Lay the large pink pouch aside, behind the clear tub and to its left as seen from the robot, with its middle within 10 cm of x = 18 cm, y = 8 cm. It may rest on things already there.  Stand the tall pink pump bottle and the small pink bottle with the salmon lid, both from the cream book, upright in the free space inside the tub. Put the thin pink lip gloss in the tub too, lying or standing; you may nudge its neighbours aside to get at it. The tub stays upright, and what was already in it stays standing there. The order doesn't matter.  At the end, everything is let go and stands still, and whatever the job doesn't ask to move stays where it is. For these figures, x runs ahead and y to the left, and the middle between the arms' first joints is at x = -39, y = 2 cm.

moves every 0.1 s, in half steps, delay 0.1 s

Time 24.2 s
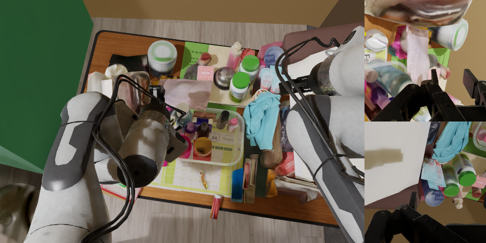C574 R572677323500595530401505484087e573592187 L486705326508574567498433574040e447596201

R453526591486484499500 L484432465492506502500
R462522574488488501500 L490442471496504502500e392482466
R460526576486488501500 L480436469496504502500e397494450
R460528576484486501500 L470430468
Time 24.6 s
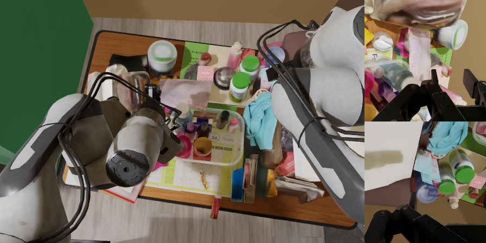C574 R567680333500596527403506478087e572590199 L484698323508576564501436576040e432592200

R455528581484484499500 L456416466500504502500
R462522566486488501500 L462424470
R460526568484488501500 L452424467504502502516
R460532570484486501500 L442426465502502502516
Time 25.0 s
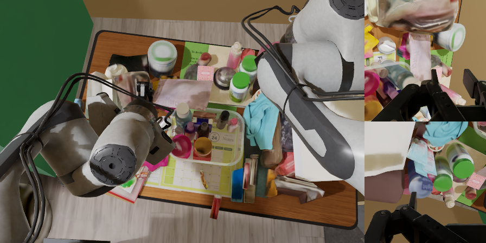C574 R562685343500598521404506472087e571590214 L480691321508578562503438578041e421592194

R456536577482484499500 L432424464500504502513
R464530564486488501500 L444436469
R462536566486488501494 L440440467502502498511
R462542566486488501494 L434444466502502498511
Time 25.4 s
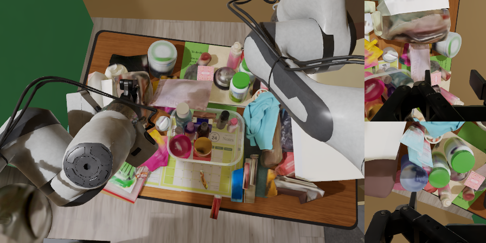C574 R558690351500599515406505466087e569593227 L471683318506580560506439579057e410595186

R460548570484488501495 L426442464500504498509e405556423
R465538558486490501500 L442450469e416550437
R465544560488490501490 L442448467502504496510
R467548560488490501490 L440450467500504496510
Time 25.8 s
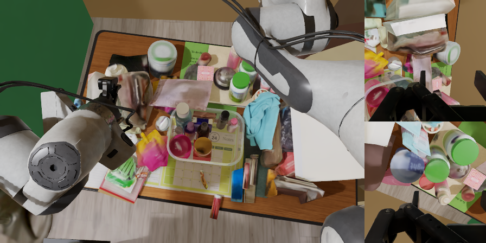C574 R553697360500600510408503461081e568598239 L461678315506581559508441580068e402600178

R467550558488490499491 L436450470500504498508
R473540550490492499500 L448456473
R476538543490492499491 L458460474502502496510
R480530537492492498491 L467466476502502496510
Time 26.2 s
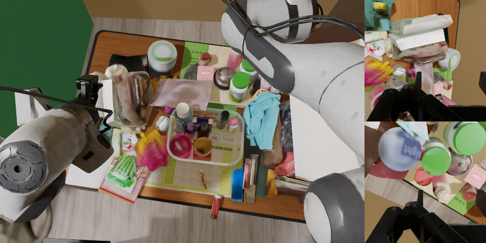C574 R549706367500600505410502457070e566604250 L451673312505582557510443581079e394606171

R484526533492494498492 L471468480502502496508
R486522529494494498500 L475470481502502494500
R489518525494494498500 L479474483502502494500e459538476
R491510519496496498500 L485476487502502494500
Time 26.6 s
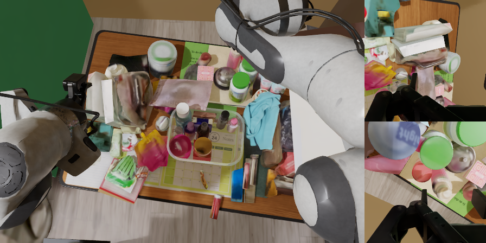C574 R547710371499600503410501456062e565608256 L447671311505582557510443582087e392609168

R493506514496496498500 L489478487502502496500
R493506512496496498500 L487478489
R493506512496496498500 L485476491
R493508512496496498500 L483476491
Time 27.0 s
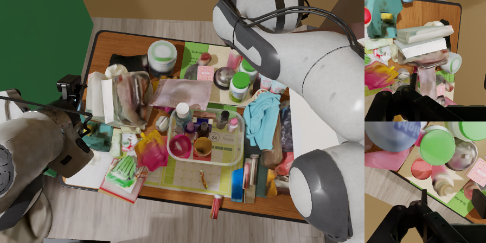C574 R546713373499600502411500455062e564610258 L445670310506583556510444582087e389611167

R495508512496496498500 L486476493504502496500
R496504508496496498500 L490478495504502496500
R498500506496496498500 L494480494504502496500
R498496502 L498482496
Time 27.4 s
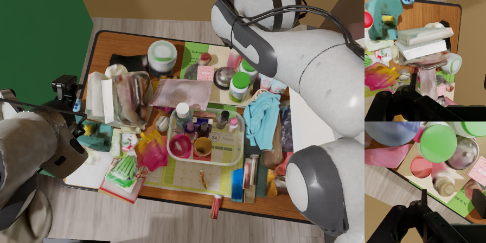C574 R545714374499600502411500454062e564612260 L443669309506583555511444582087e388613166

R498494502 L498482496
R498494500 L500482496
R498494500 L498484496
R500496502 L498488498
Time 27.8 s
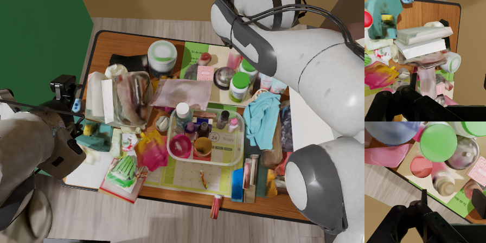C574 R545714374499600501411500454062e564612260 L443668309507583556510444582087e387614165

L498492500
hold
hold
hold
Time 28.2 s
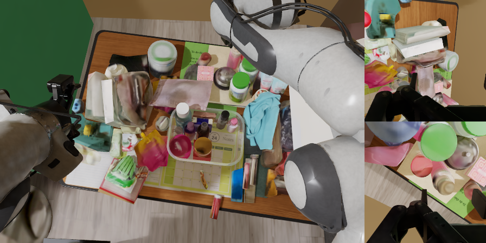C574 R545714374500600500412500453062e564612261 L443667309508582557511443581087e386615165

hold
hold
hold
hold
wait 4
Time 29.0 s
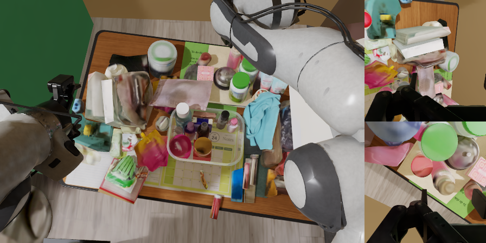C574 R545714375500600500412500453062e564613261 L443667309508582556510443582087e386615165

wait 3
R500520500
R500542500
R500542500
R500552502
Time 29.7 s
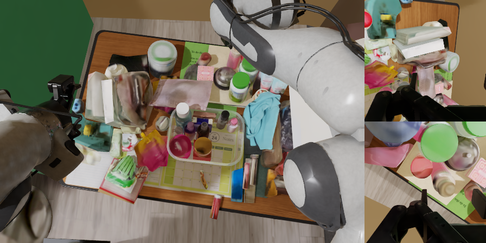C574 R545717374500600499412500453062e564614262 L443667309508582556510443582087e386615165

R500550504
R500548504
R500542504
R500536502
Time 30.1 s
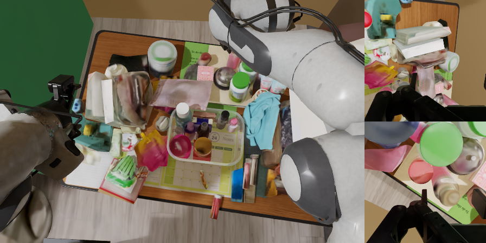C574 R545722374500600498412499453062e564615264 L443667309508582556510443582087e386615165

R500530502
R502528502
R502526502
R502528502
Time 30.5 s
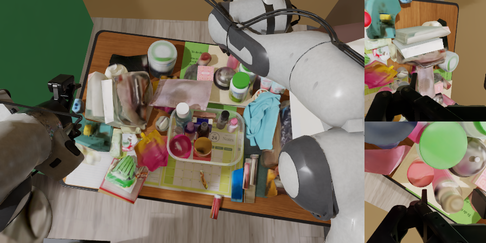C574 R545726374500600498412499453062e563617265 L443667309508582557510443581087e386615165

R502524502
R502520502
R502514502
R502510502
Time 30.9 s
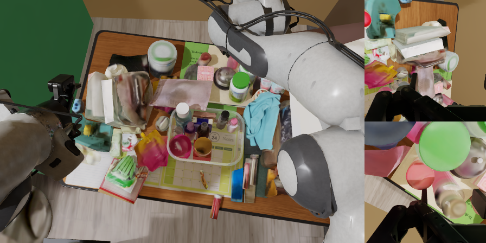C574 R545728374500600498412499453062e563617266 L443667309508582557510443581087e386615165

R502508502
R502508502
R502506500
R502504498
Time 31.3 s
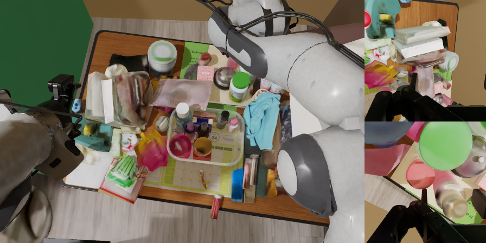C574 R545729375500600499412500453062e563618266 L443667309508582557510443581087e386615165

hold
R502498498
R502496498
R502494498
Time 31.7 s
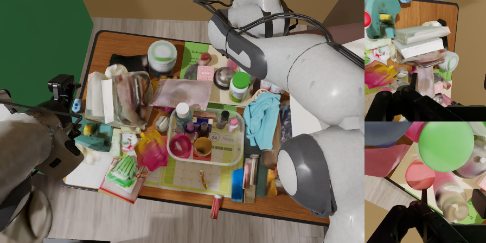C574 R545730375500600500412500453062e563618266 L443667309508582557510443581087e386615165

R502494498
R504496498
R504496498
R502498498
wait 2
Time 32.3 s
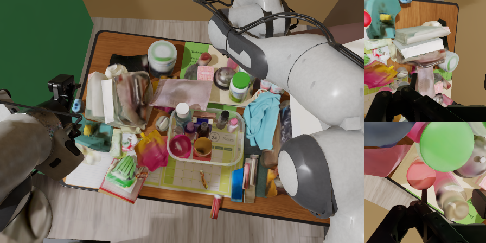C574 R545729375500600500412500453062e563617265 L443667309508582557510443581087e386615165

hold
R500500498500500500460
R500500500500500500460
R500500500500500500460
R500500500500500500460
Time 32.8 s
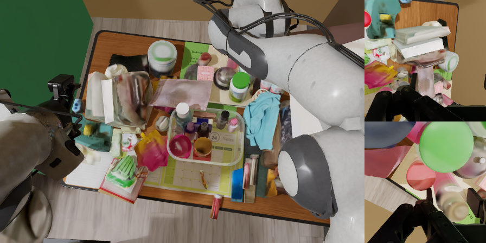C574 R545729374500600500412500453045e563617265 L443667309508582557510443581087e386615165

R500500500500500500460
R500500500500500500463
R500500500500500500463
R500500500500500500463
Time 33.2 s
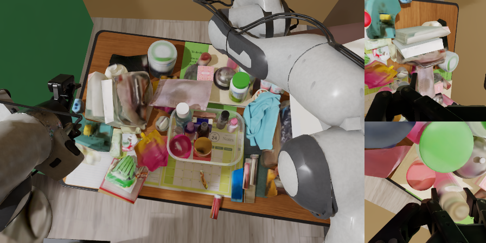C574 R545729374500600500412500453038e563617265 L443667309508582557510443581087e386615165

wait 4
R500476500
R500452502
R498408502
R498370502
R496344504
R494334506
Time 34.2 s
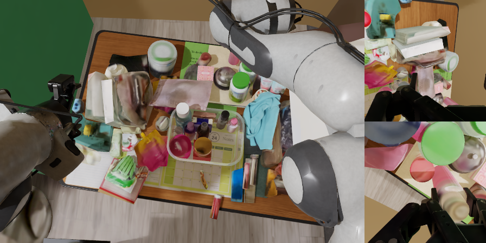C574 R545718375500600501412501453038e564613262 L443667309508582557510443581087e386615165

R490350495
R485372483
R476412457
R468440436
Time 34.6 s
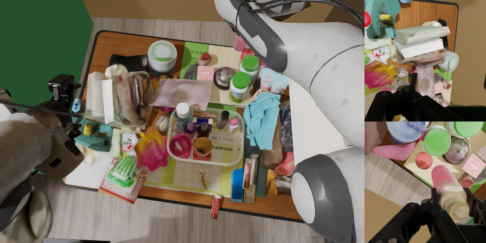C574 R545693373501600502412501453038e565607254 L443667309508582557510443581087e386615165

R468468436
R469486420
R469496410
R468498400
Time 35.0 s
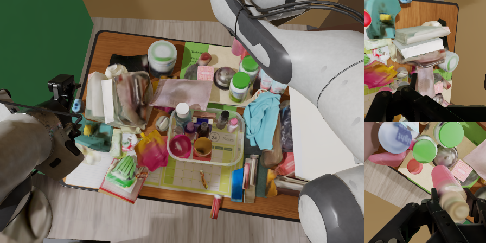C574 R542690365501600500412501453038e565603248 L443667309508582557510443581087e386615165

R471498421
R471496419
R471496416
R469498408
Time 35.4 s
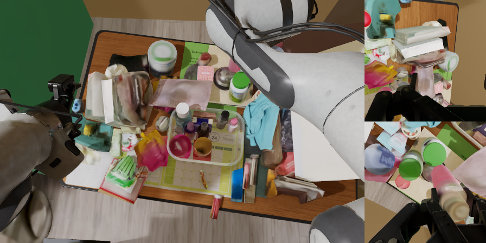C574 R539690352502600499412501453038e565598239 L443667309508582557510443581087e386615165

R472496425
R470494424
R467494420
R465496412504502506490
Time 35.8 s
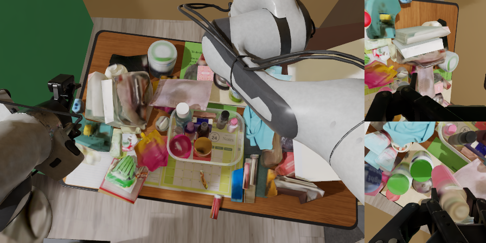C574 R537691341502600499412501453038e566594229 L443667309508582557510443581087e386615165

R468494428502502506490
R468494424502502506490
R467494422502500506490
R467496418504500506490
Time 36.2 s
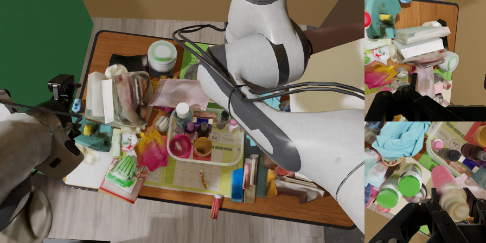C574 R534691329503600499412502453038e567591219 L443667309508582557510443581087e386615165

R470494434504500506490
R473494441504500508490
R475492449504500508490
R478494457502500508490
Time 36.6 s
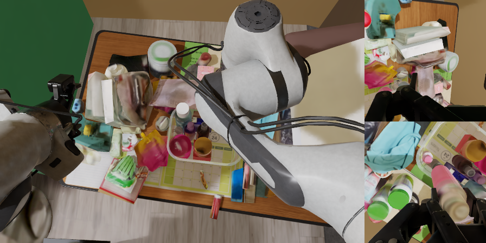C574 R532692317503600499412502453038e568590210 L443667309508582557510443581087e386615165

R478494463502500506490
R476494471502500506490
R477492481502500506490
R477492485502500508490
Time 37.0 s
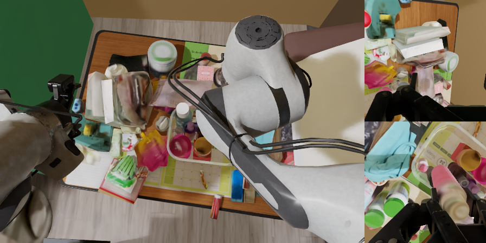C574 R532693312503600499412502453038e569590205 L443667309508582557510443581087e386615165

R477490487502500508490
R477490487502500508490
R475490487502500508490
R475490489502500506490
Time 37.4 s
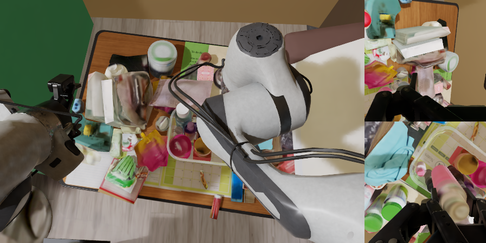C574 R532693309503600499412502453038e569590202 L443667309508582557510443581087e386615165

R476490493504500506490
R476490499504500506490
R476488503502500506490
R478488505502500506490
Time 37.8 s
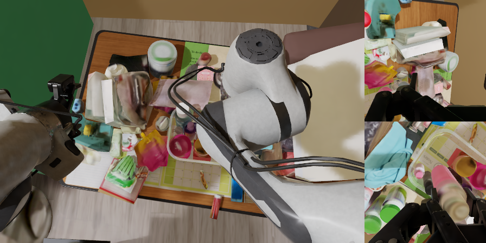C574 R532694307503600499412502453038e570590200 L443667309508582557510443581087e386615165

R478488507502500506490
R478488507502500506490
R480488505502500506490
R484490505
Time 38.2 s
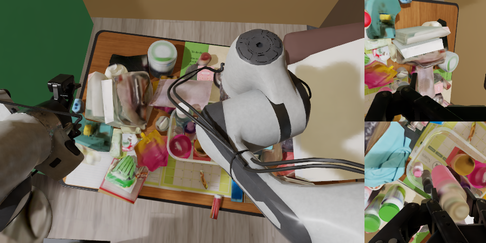C574 R531693307502600500411502454038e570590200 L443667309508582557510443581087e386615165

R490494505
R496496504
R498498504
R500500504
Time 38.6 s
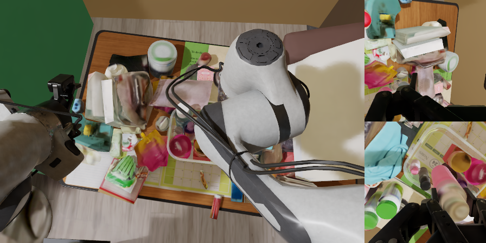C574 R529692307500600501411501454038e570590199 L443667309508582557510443581087e386615165

hold
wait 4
R504520502
R508540502496500502490
R510564501
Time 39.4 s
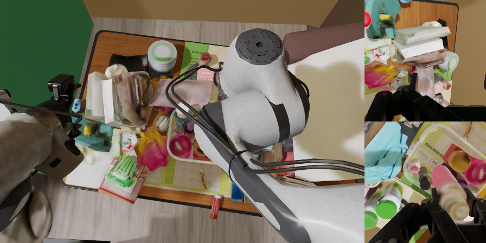C574 R529693308500600501411500454038e570590200 L443667309508582557510443581087e386615165

R512582499
R512594497
R512600495
R512600495
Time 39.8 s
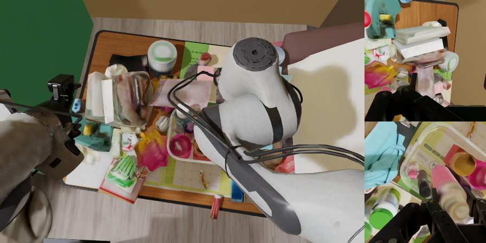C574 R529703308499600499411499454038e568590206 L443667309508582557510443581087e386615165

R512598495
R510594495
R510586497
R510564497
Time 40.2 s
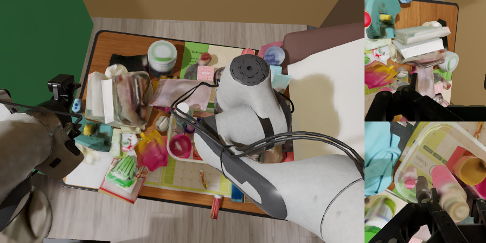C574 R529717308498600499411498454038e567590213 L443667309508582557510443581087e386615165

R510552497
R510544497
R510532497
R510532495
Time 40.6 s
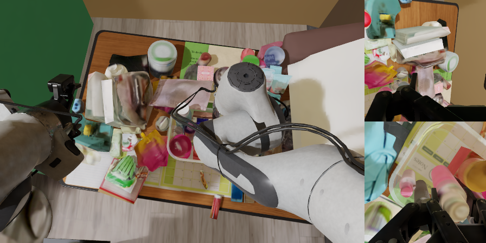C574 R529726308498600498411497455038e565591220 L443667309508582557510443581087e386615165

R510530495
R510528495
R510524493
R510524493
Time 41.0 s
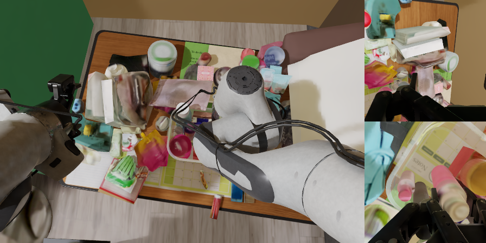C574 R528729308497600498411497455038e564592222 L443667309508582557510443581087e386615165

R510522493
R510524493
R510522493
R510516493
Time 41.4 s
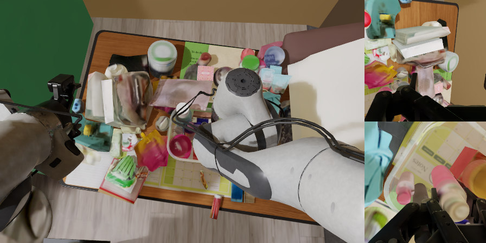C574 R528732308497600498411497454038e564593225 L443667309508582557510443581087e386615165

R510512493
R510506493
R510504493
R510502493
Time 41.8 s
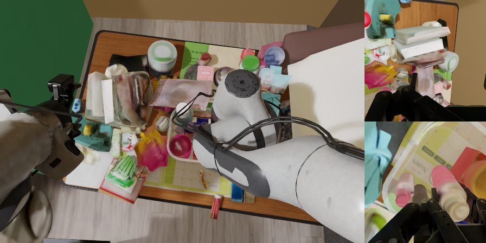C574 R528733308497600498411497454038e564593226 L443667309508582557510443581087e386615165

R510502493
R510502493
R508500494
R506498496
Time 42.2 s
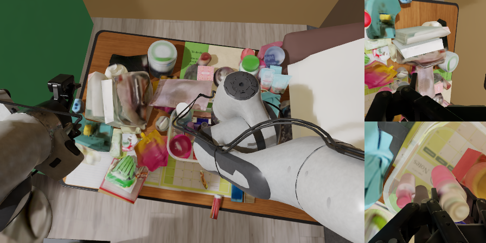C574 R529734308499600499411499454038e564593226 L443667309508582557510443581087e386615165

R504498496
R504498496
R504496498
R502496498
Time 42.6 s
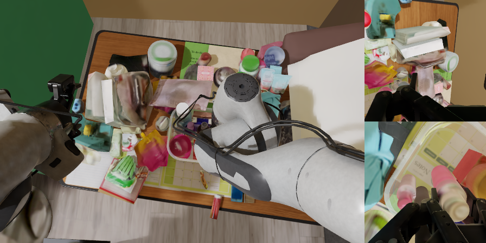C574 R529734308499600499411499454038e564593225 L443667309508582557510443581087e386615165

hold
hold
hold
hold
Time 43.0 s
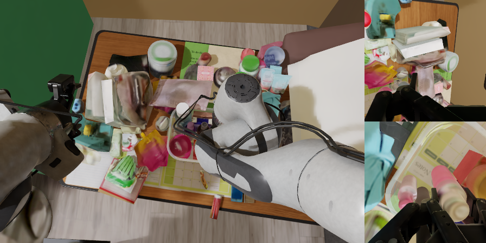C574 R530734308499600500411499454038e564593225 L443667309508582557510443581087e386615165

R498500500500498500514
R498500500500498500510
R498500500500498500510
hold
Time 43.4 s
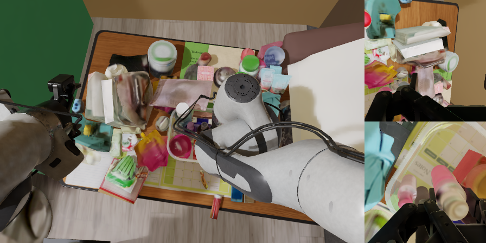C574 R530733308499600500411499454046e564593225 L443667309508582557510443581087e386615165

hold
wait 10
R500478500
R500452500
R500412502
